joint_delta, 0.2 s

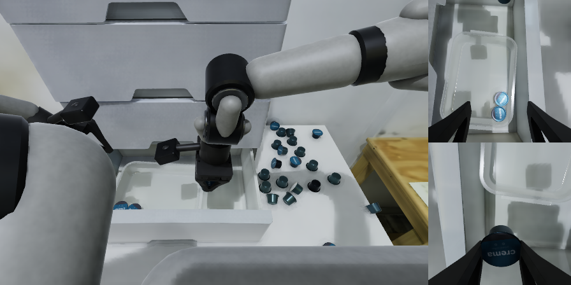R joints -83 19 -83 -115 66 68 -12, 330 71 193, -2 12 -99, 100 4 -1, 34. L joints -24 127 -36 -129 46 -25 -61, 339 287 256, 0 -62 -78, -100 -1 1, 56. Torso joints 580. Base. Camera 64 61 589, 70 0 -72, 0 -100 0

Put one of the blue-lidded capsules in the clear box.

R510433508575508525500498 L500500500500500500500499 B500500500
